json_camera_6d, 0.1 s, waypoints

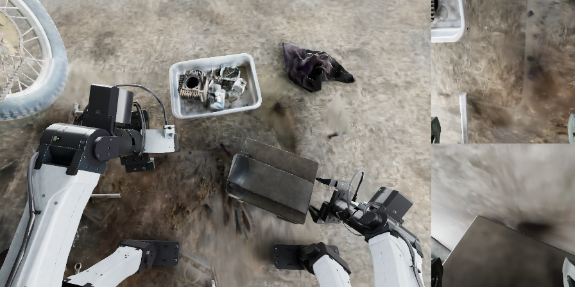R 323 161 630, -31 -24 92, -26 95 16, 92. L -184 -7 526, 5 -4 100, 10 99 3, 97. Camera 726, -5 -30 -95
{"right": {"position": [0.323, 0.161, 0.630], "rotation": [0.914, 0.192, 0.358, -0.262, 0.952, 0.159], "gripper": 0.092}, "left": {"position": [-0.184, -0.007, 0.526], "rotation": [0.993, -0.100, -0.057, 0.102, 0.994, 0.032], "gripper": 0.097}}

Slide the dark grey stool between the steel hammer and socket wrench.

{"right": {"position": [0.313, 0.184, 0.634], "rotation": [0.909, 0.254, 0.329, -0.309, 0.942, 0.127], "gripper": 0.098}, "left": {"position": [-0.184, -0.007, 0.526], "rotation": [0.993, -0.099, -0.062, 0.101, 0.995, 0.028], "gripper": 0.098}}
